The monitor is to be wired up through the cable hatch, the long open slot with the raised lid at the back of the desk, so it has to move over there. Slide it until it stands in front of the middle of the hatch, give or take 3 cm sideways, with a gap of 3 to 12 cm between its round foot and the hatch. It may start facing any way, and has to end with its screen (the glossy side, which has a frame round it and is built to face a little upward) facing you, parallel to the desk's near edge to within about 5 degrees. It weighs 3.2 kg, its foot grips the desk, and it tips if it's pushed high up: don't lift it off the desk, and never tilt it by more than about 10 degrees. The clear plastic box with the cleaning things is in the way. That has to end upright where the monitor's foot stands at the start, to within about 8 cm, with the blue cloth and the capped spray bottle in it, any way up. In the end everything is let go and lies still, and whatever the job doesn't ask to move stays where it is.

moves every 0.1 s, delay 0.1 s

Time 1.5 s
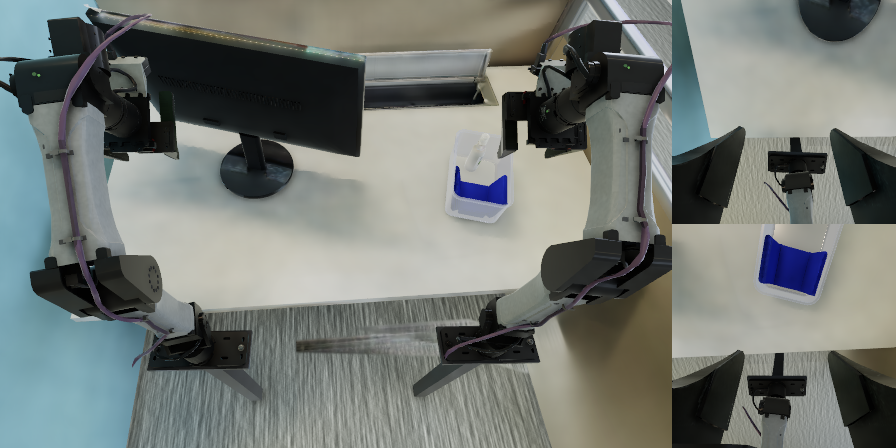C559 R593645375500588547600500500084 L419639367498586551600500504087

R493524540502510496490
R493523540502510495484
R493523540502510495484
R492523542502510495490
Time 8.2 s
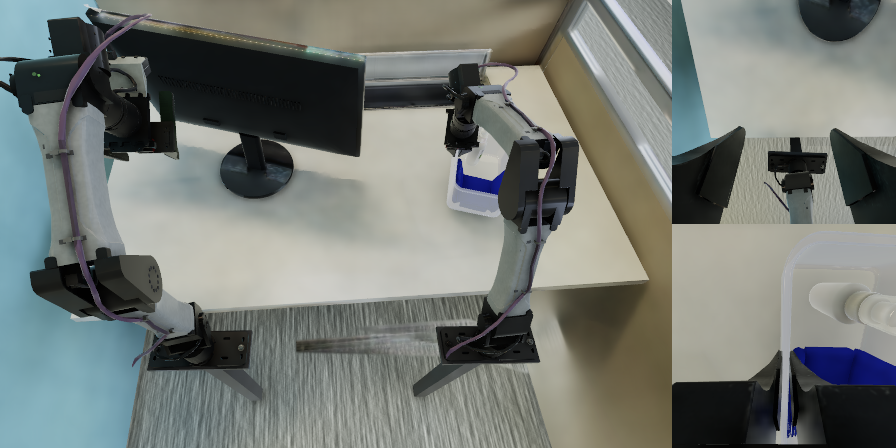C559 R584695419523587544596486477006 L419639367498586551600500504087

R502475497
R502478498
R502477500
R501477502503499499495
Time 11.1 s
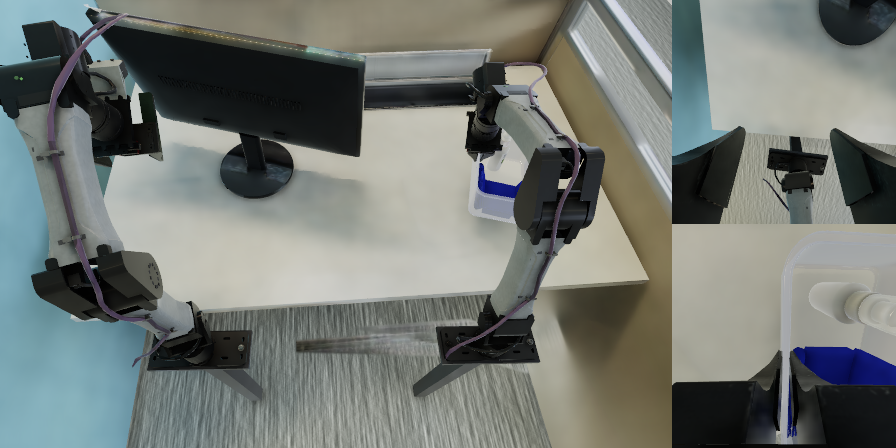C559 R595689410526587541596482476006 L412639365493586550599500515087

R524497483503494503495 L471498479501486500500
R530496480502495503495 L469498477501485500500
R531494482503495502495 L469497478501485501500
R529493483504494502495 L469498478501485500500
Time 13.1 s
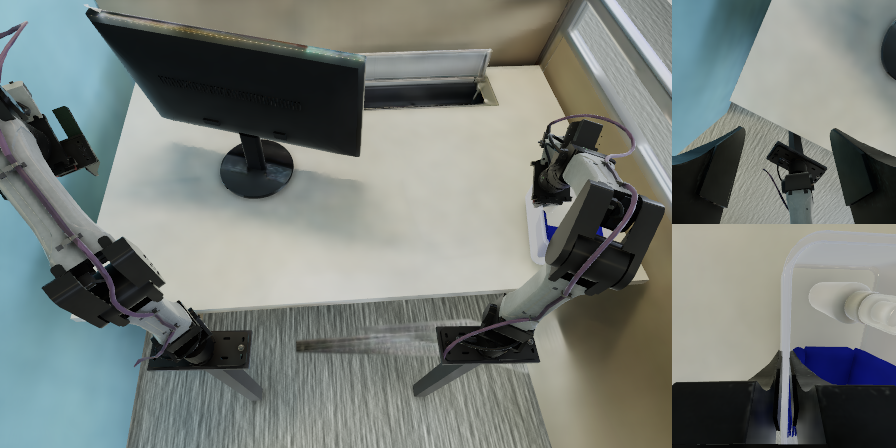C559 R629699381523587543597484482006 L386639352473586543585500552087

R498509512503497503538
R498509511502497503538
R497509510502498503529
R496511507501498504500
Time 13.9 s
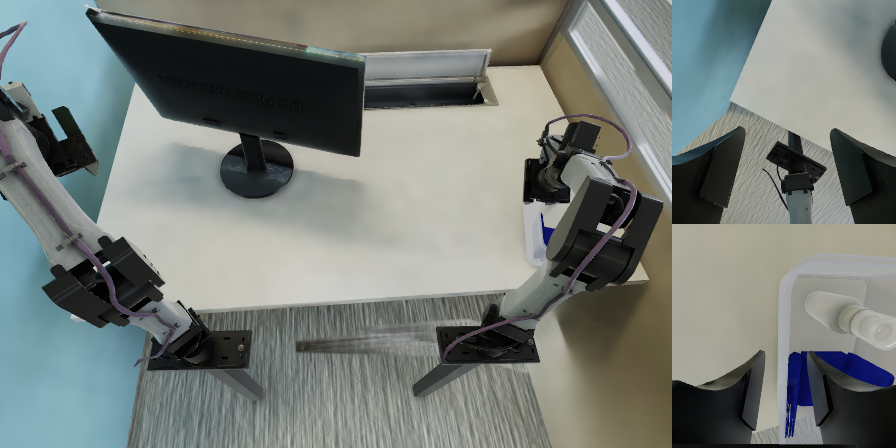C559 R629701385522586547597484484043 L386639352473586543585500553087

R497488496
R496473493
R495459489
R496459492
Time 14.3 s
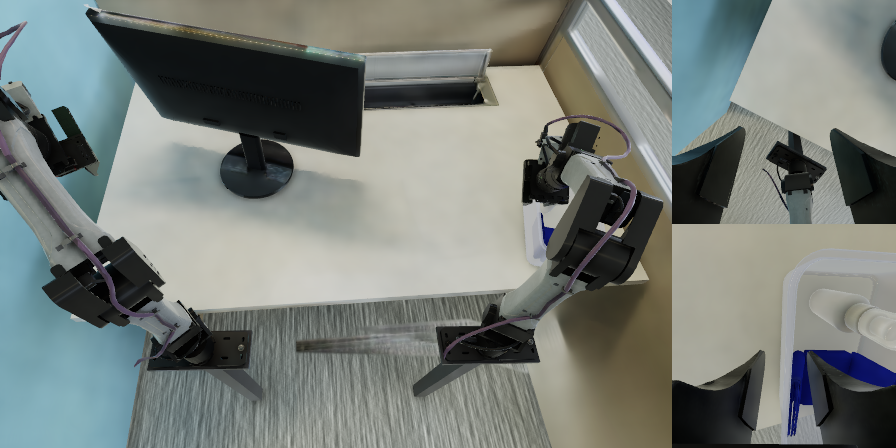C559 R628700384520587545598486484043 L386639352473586543585500553087

R495450491
R493449488501500500500
R493457487
R487462490502497502500
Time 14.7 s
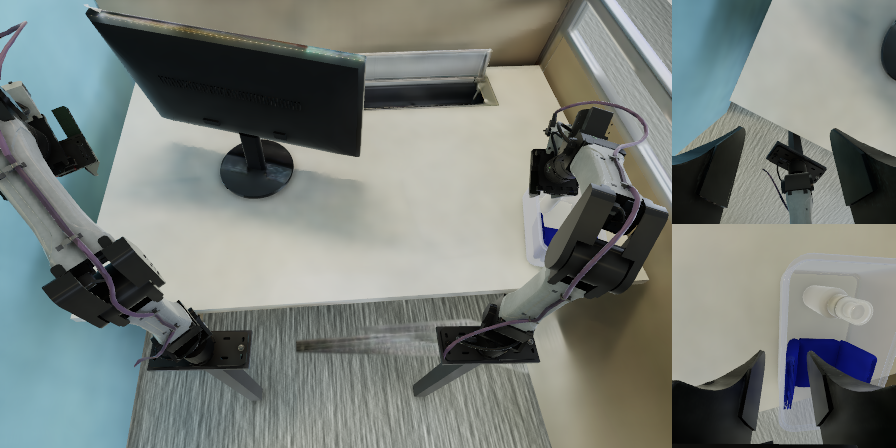C559 R628689383520586547598486484043 L386639352473586543585500553087

R480470491502495503500
R469476497504490505500
R462479503507486506500
R453481509510482508500
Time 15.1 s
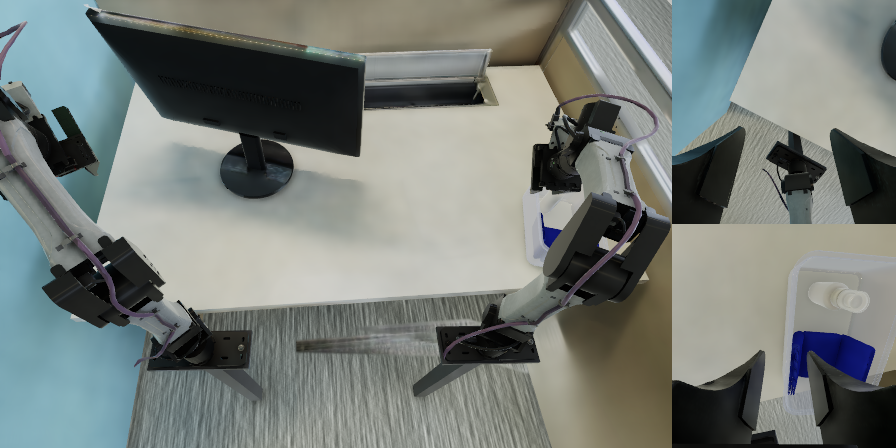C559 R624684382515586549599490488043 L386639352473586543585500553087

R448486510511480509500
R457491507509484507500
R456492509510484507508
R455491512512483508508
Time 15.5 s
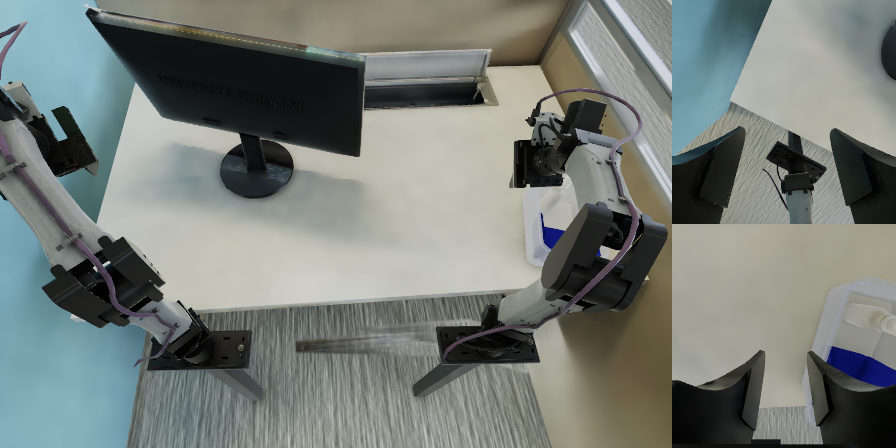C559 R611683385499583556600498504045 L386639352473586543585500553087

R460489511512485507505
R458489512513483507507
R456488514514482507507
R460488512513484506500
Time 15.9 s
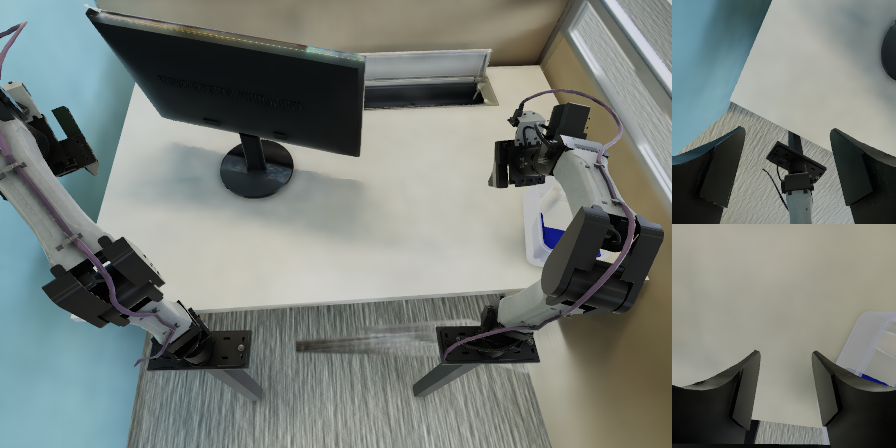C559 R600684389484578561598505518055 L386639352473586543585500553087

R457488513513483507506
R455488514514483508506
R460489512513484507500
R457491512513483508507
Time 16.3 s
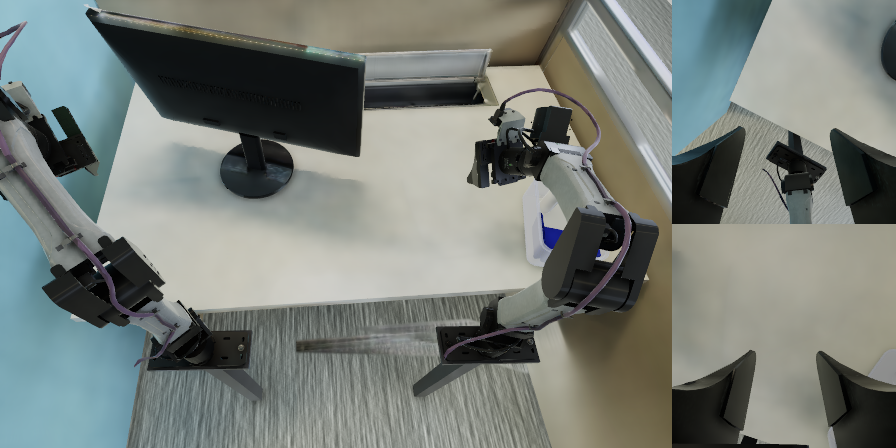C559 R589685392469570564594510534063 L386639352473586543585500553087

R455491514513482509507
R459493512512484508500
R457496512511483509506
R455499512511482509506
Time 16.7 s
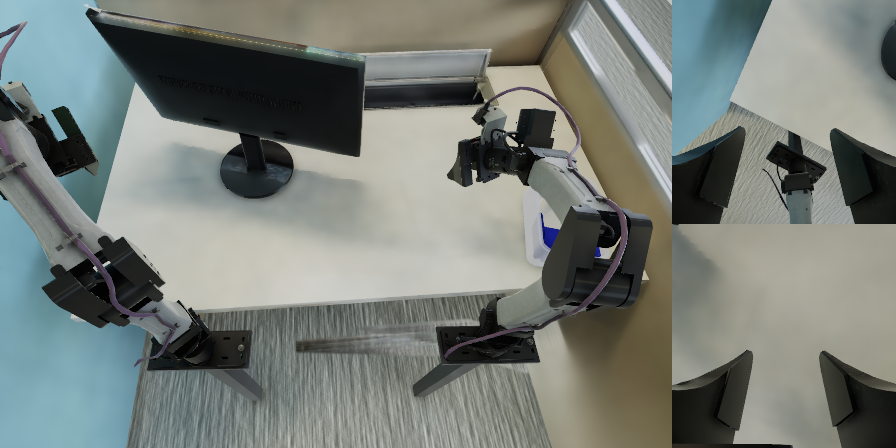C559 R578684396455561565586512549070 L386639352473586543585500553087

R460499511510484508500
R457498511510483509507
R455497512512482509507
R459496510510484508500
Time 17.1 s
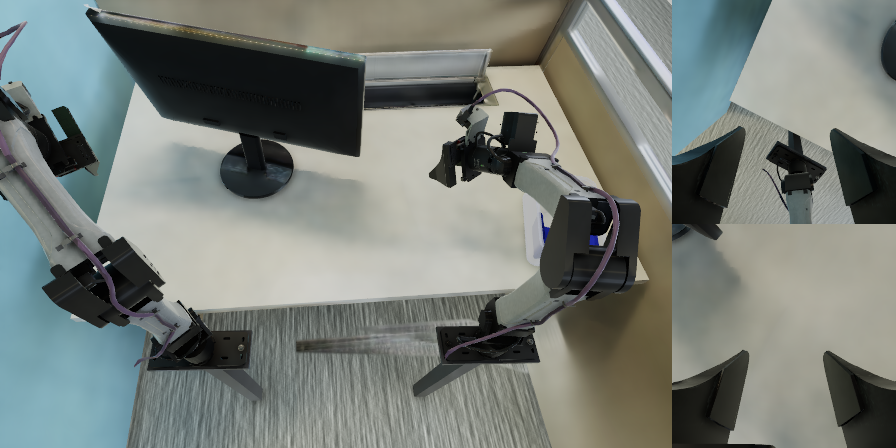C559 R567686400441552562577513562079 L386639352473586543585500553087

R456497509510483509506
R455497510511482510506
R460496509510484509500
R458496508510483510500
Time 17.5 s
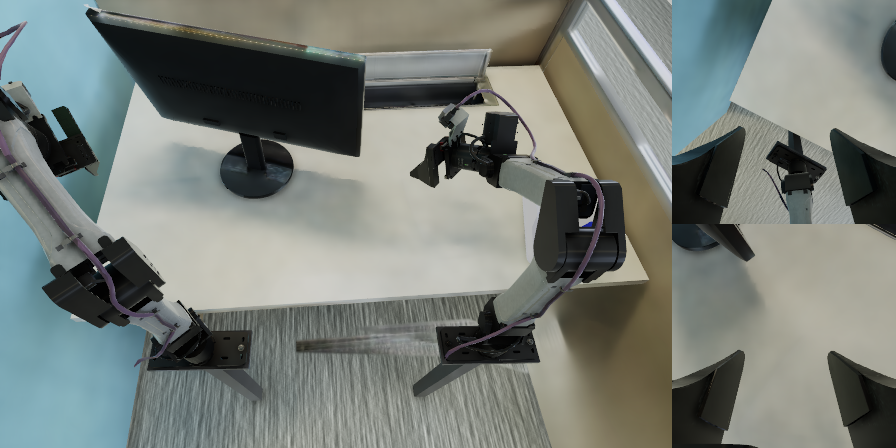C559 R557687403430543557567512573086 L386639352473586543585500553087

R455492510512482511500
R460491509510485510500
R459489510510484510500
R461483512512485510500
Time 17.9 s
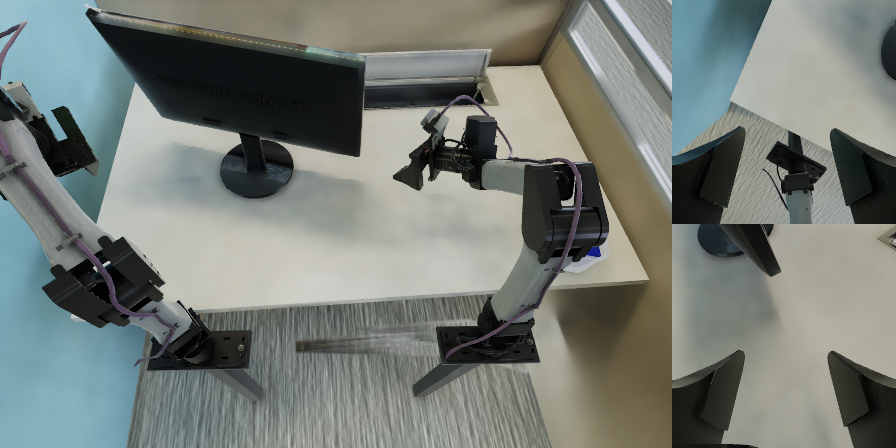C559 R546692405419534547554512584087 L386639352473586543585500553087

R461481513512485510500
R470482509509488508500
R474483507508490507500
R477483507507491506500
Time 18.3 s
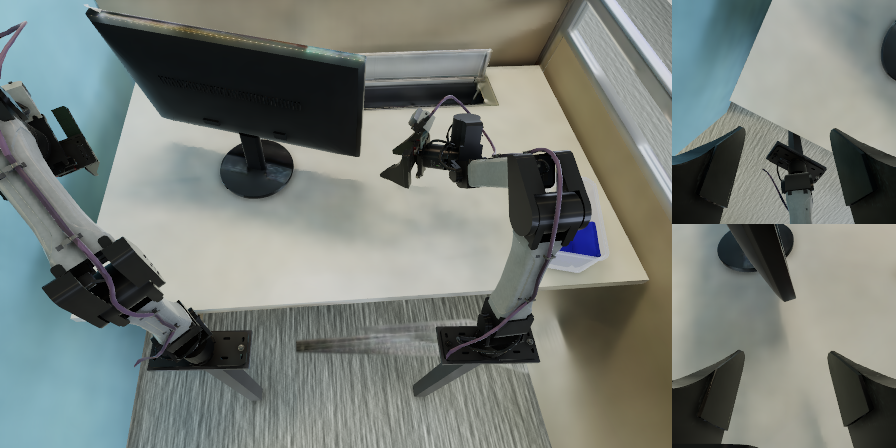C559 R536692408411524538541508591087 L386639352473586543585500553087

R476486506506491506500
R477488505505491505500
R480489504504492505500
R482489504504493505500
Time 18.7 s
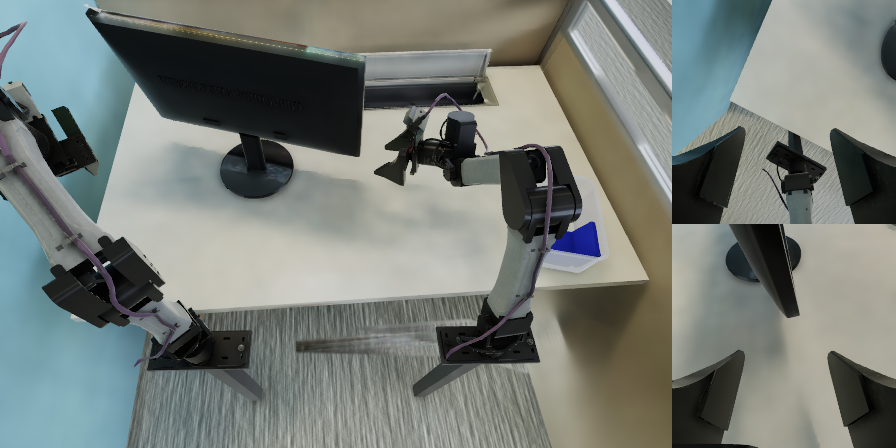C559 R532691410408519533535504594087 L386639352473586543585500553087

R482489503504494504500
R482490503503494504500
R483489503503494504500
R486490503502495503500
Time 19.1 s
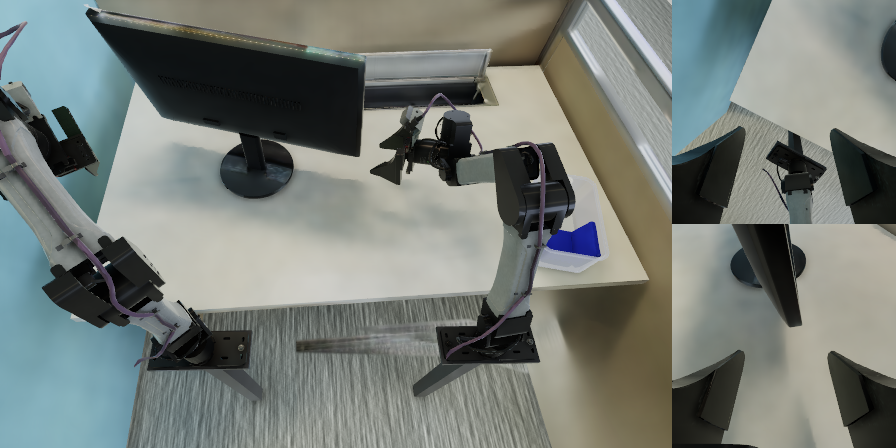C559 R530691410406516530531503595087 L386639352473586543585500553087

R489491502501496502500
R490491501501497502500
R491492500
R491493500
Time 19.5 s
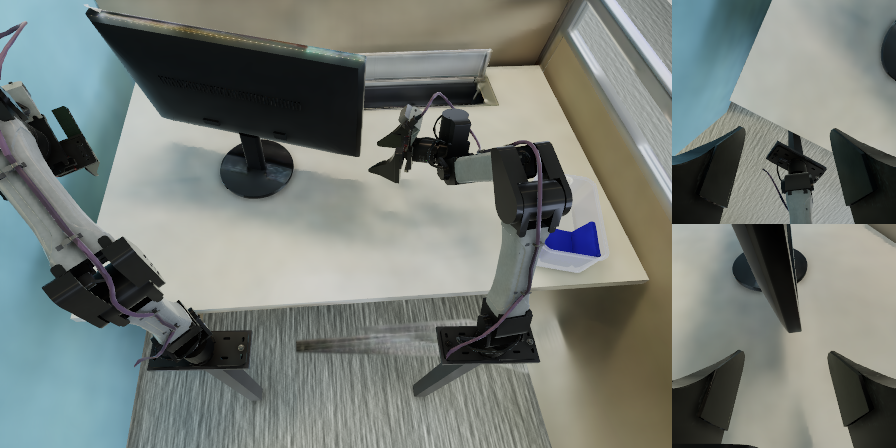C559 R528690411405514528529501596087 L386639352473586543585500553087

R491493500
R492494500
R496496501
R499498501
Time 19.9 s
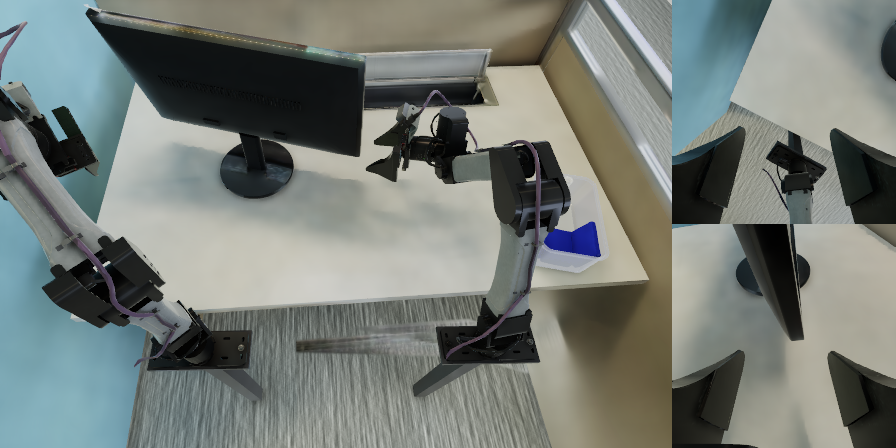C559 R526688411404513526527501596087 L386639352473586543585500553087

hold
hold
hold
R494501500
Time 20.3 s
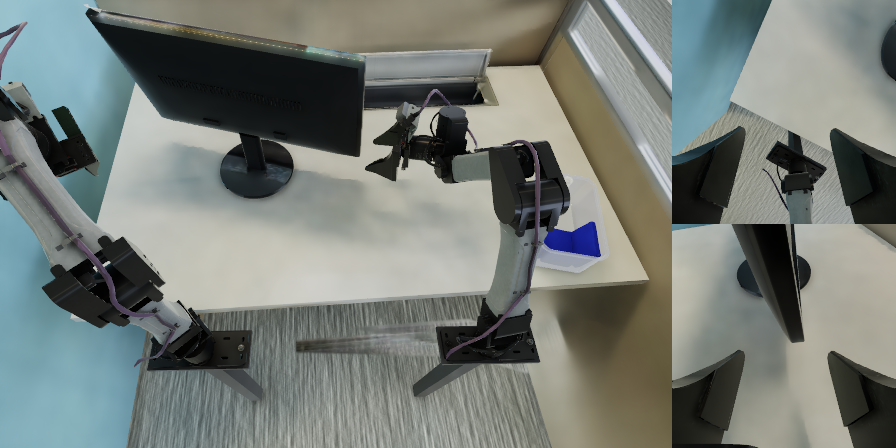C559 R526688411404512526527502596087 L386639352473586543585500553087

R486501500
R474502500
R466503500
R470503498
R478503495500503499500
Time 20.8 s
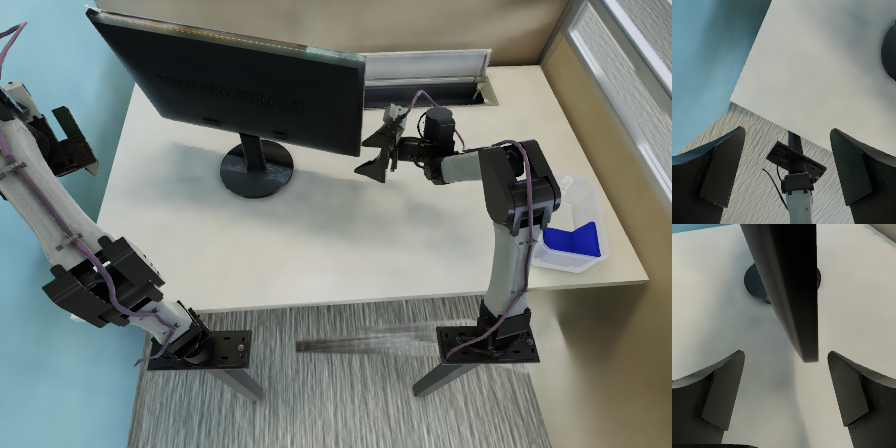C559 R517689409403512522522502597087 L386639352473586543585500553087

R489502494499503499500
R493503488
R493504481497499500500
R493505474496496500500
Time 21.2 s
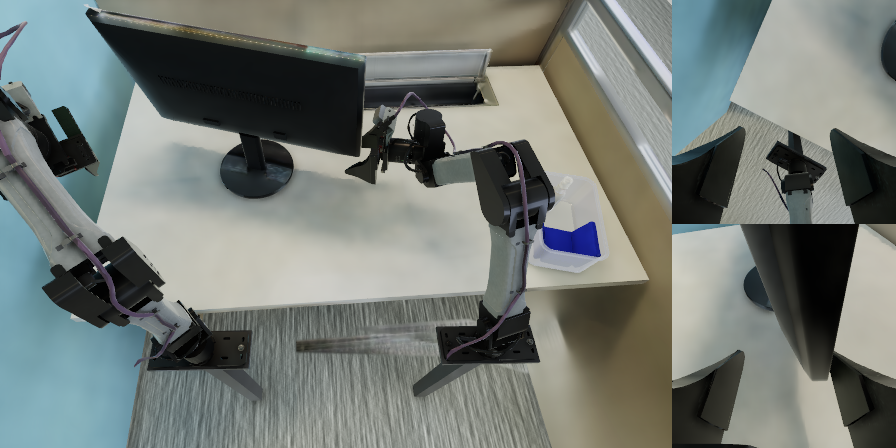C559 R513689409404512524525501597087 L386639352473586543585500553087

R491506466494493500500
R489507458491490500500
R488509447489488500500
R486511436486485499500
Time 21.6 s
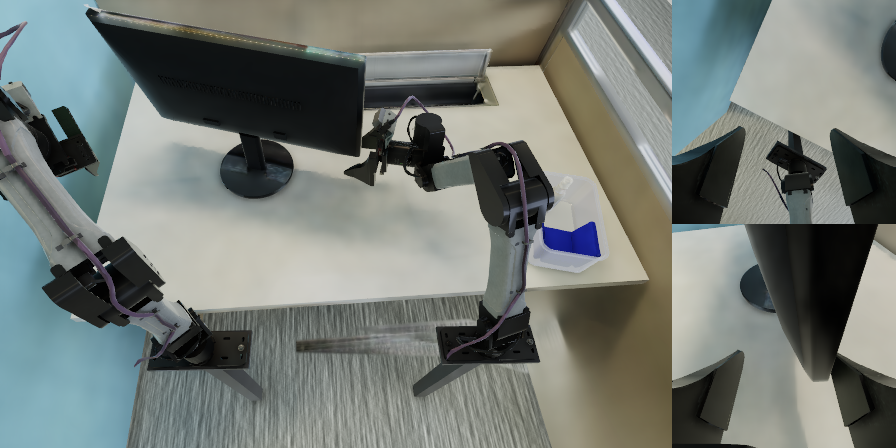C559 R513689409404511527527497596087 L386639352473586543585500553087

R485513423484482499500
R485513430484482499500
R485515425483482498500
R486514432484483498500
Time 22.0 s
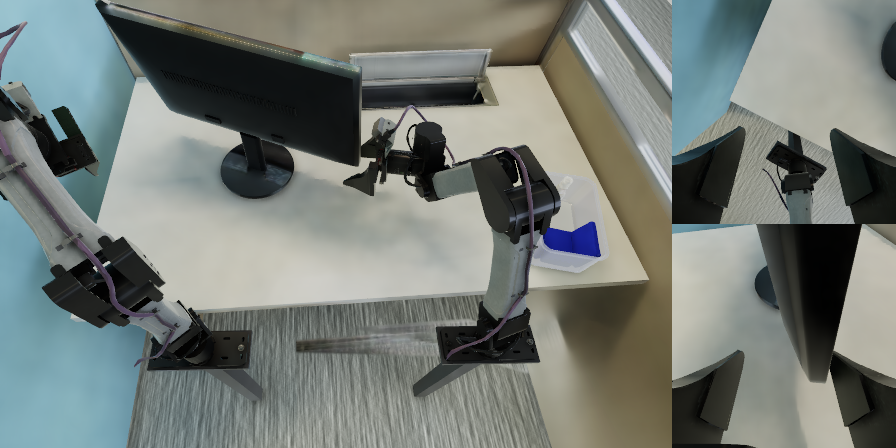C559 R511690400403511523523499597087 L386639352473586543585500553087

R487511428486484498500
R486510423487484498500
R486508422489485498500
R482507421490486498500
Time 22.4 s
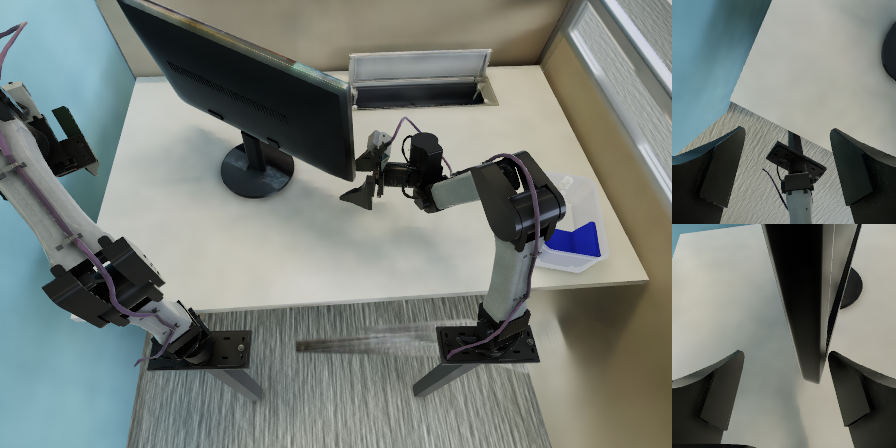C559 R508691389402512517517502598087 L386639352473586543585500553087

R479506422491487498500
R478505424492488498500
R474505427492490498500
R472504431493493498500
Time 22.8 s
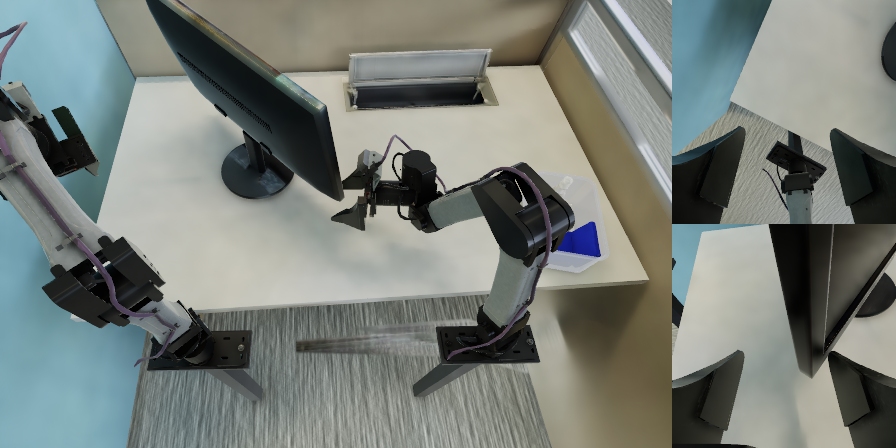C559 R502691374402513513513503599087 L386639352473586543585500553087

R473503437494495499500
R471502443496497499500
R470501451497500499500
R470501456497502499500
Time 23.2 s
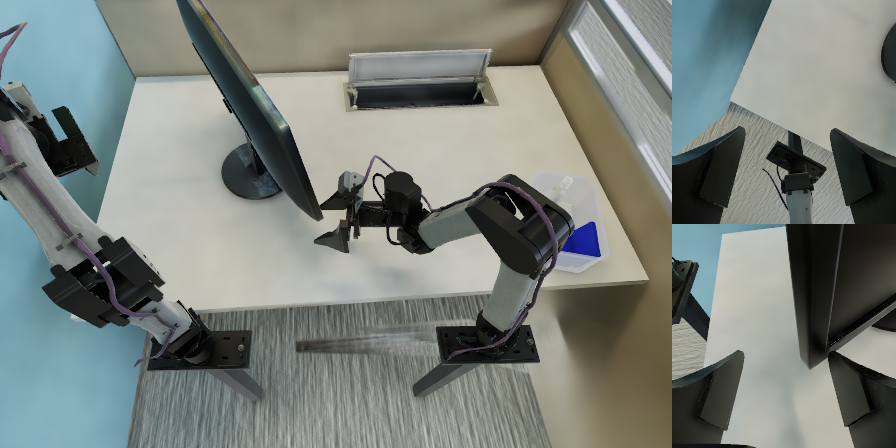C559 R492691360401513510510503599087 L386639352473586543585500553087

R469500461498503499500
R500500500500500500500
R500500500
R506500504
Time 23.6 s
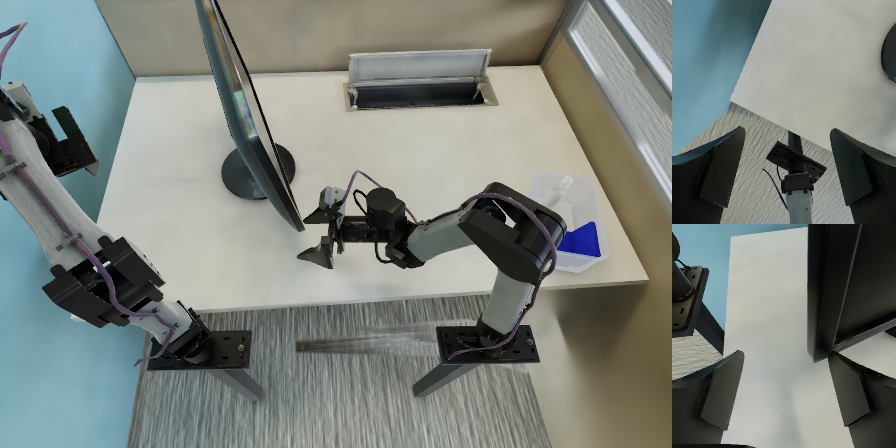C559 R485691352401514510510504599087 L386639352473586543585500553087

R503500504
R502498502
R502498503
R502498503
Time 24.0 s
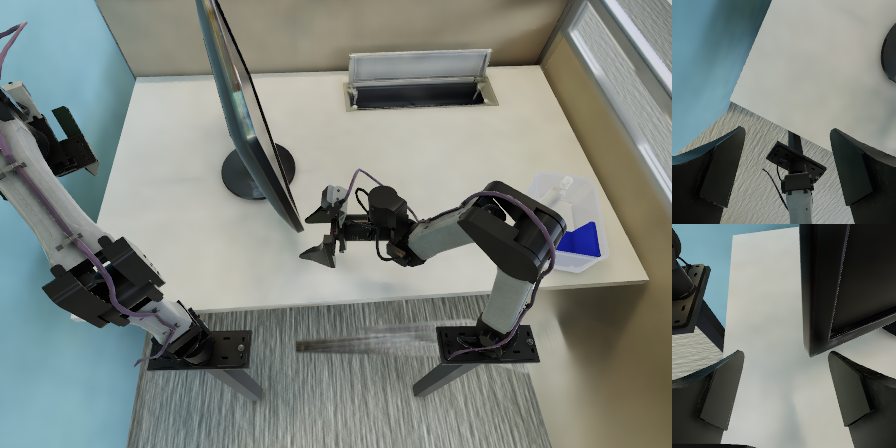C559 R486691352401514508509505599087 L386639352473586543585500553087

R502498503
R501497503501502500500
R500497503501504500500
R499496502502506500500
R498495501502507500500
R498495501502508500500
R498494499502508501500
R498492499502508501500
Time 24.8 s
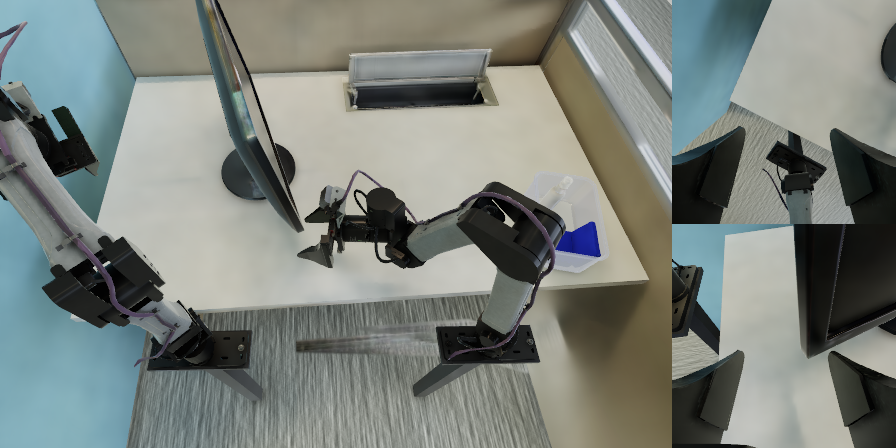C559 R485692353402515513513503599087 L386639352473586543585500553087

R499491498502508501500
R497489495502508502500
R495488493502507502500
R493487489502505503500
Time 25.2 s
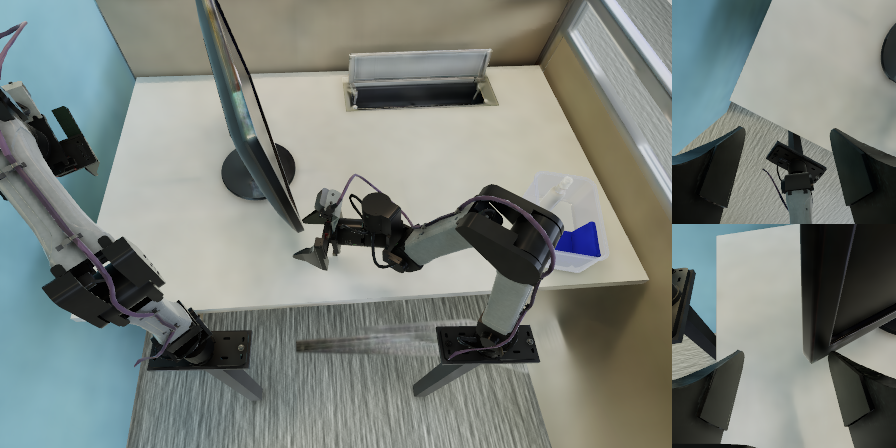C559 R483692353403515517518502598087 L386639352473586543585500553087

R491486485502502503500
R486486478501498504500
R481486472500495504500
R471488465499493504500
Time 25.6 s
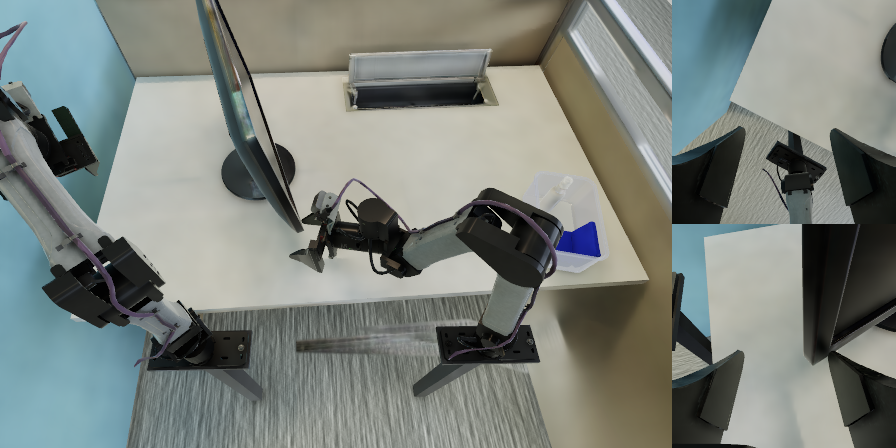C559 R482692353404516524525501597087 L386639352473586543585500553087

R462490459498492503500
R452492460498493503500
R447495464498496502500
R453498474
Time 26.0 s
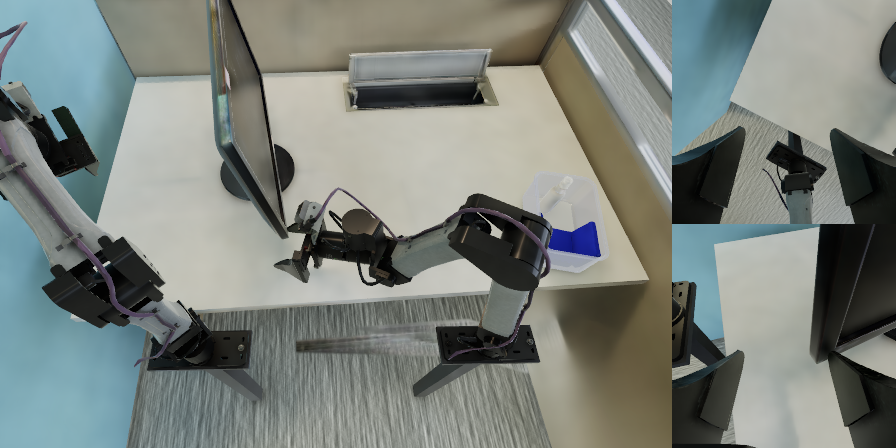C559 R472690345404514523523500597087 L386639352473586543585500553087

R456501484498502500500
R458505494498506499500
R461508498498507498500
R460508501499508497500
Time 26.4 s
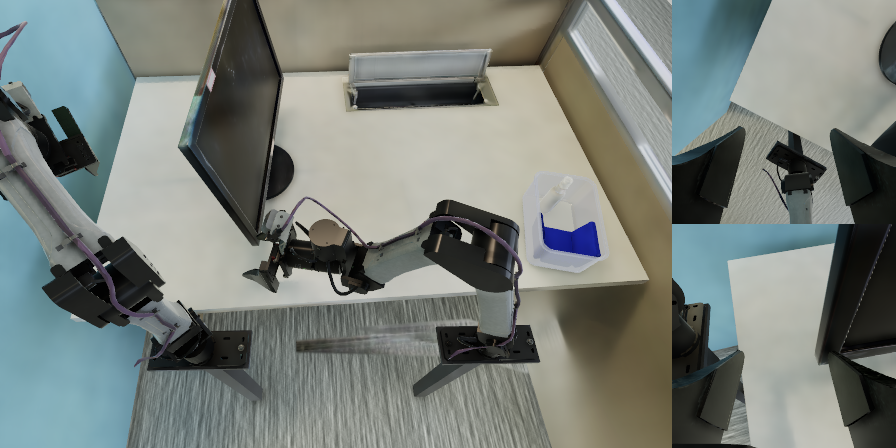C559 R456688340403511522522501597087 L386639352473586543585500553087

R460508504499509497500
R463509507499509496500
R463511511499509496500
R463513515499510496500
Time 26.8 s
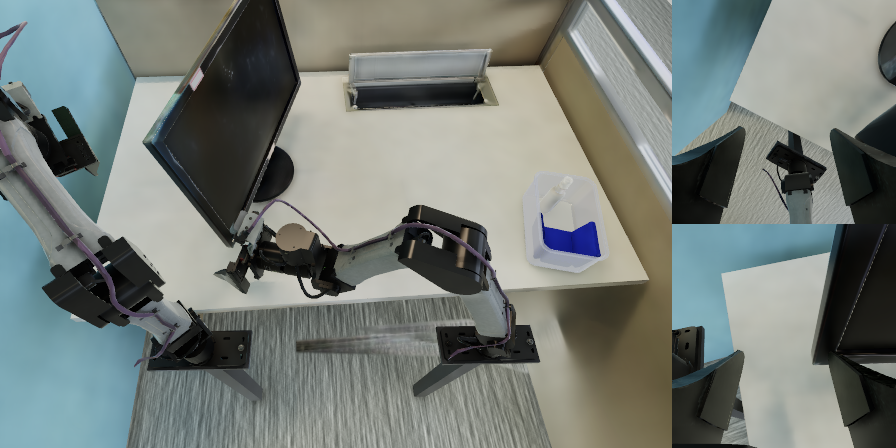C559 R443688341404511527527500596087 L386639352473586543585500553087

R465514517499510495500
R467516522499510495500 L501503500501501500500
R468518525499510494500 L502506501502503501500
R471519524499510494500 L502506501503503501500
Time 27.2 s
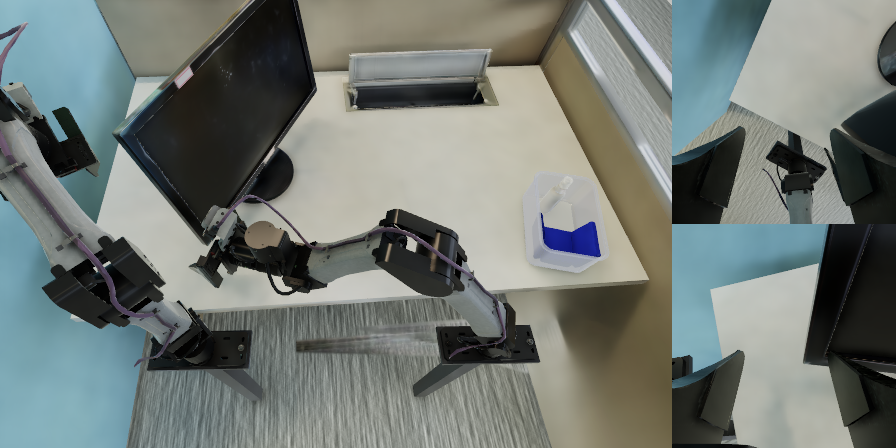C559 R431687344406510532532500595087 L386639352473586543585500553087

R472522529499510493500 L502508503507506502500
R475525533499511492500 L502510506509509503500
R479526533499510492500 L503511507509510503500
R482529538498511491500 L505515512513514504500
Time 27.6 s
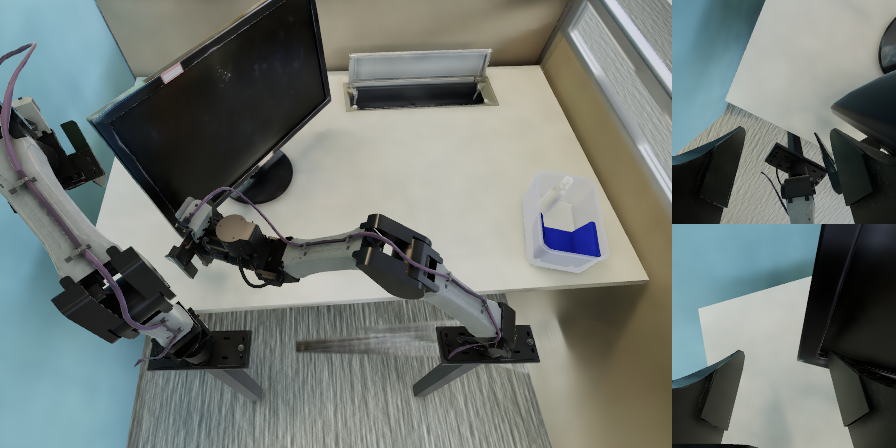C559 R417686350407508537537500593087 L388645350474585546586498551087

R483530543498511491500 L506521514517518505500
R487530543498511490500 L508529514520521505500
R494533542498511490500 L508527517523524507500
R505531527498509490500 L508524521525525509500
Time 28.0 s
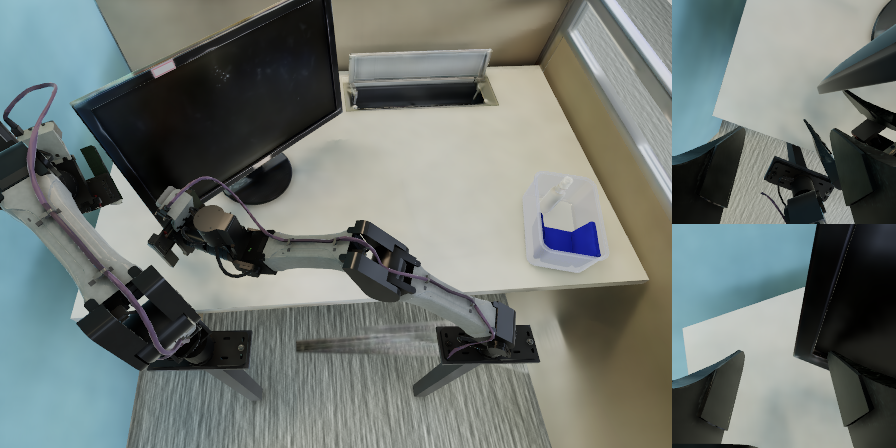C559 R407686357409508541541500591087 L391657348481580557591493541087

R512529513498507490500 L508523522525526509500
R517522495498504492500 L508522522526527510500
R520515479499501494500 L508522522526527510500
R524493473499500498500 L510522521526527510500
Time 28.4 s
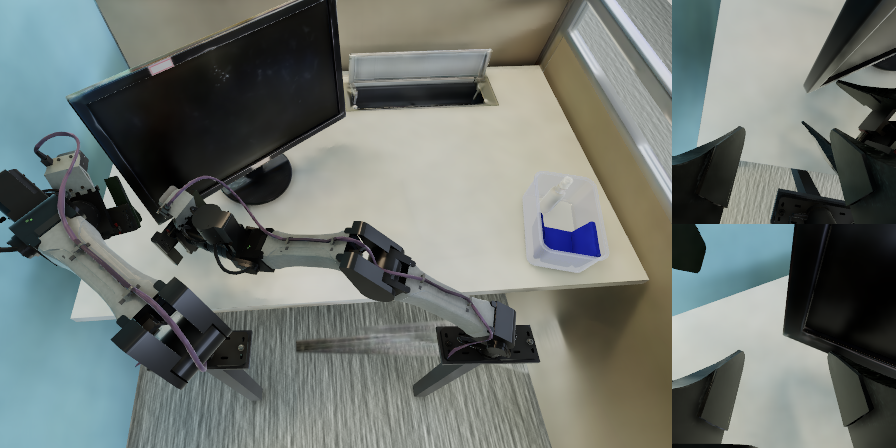C559 R408693360411513543544499590086 L394669350489569572596490524087

R522457471500500506500 L511521520526527510500
R524432479500503511500 L511518518526526511500
R529429490499506511500 L510514516525525511500
R529442500498508509500 L509508515522522510500
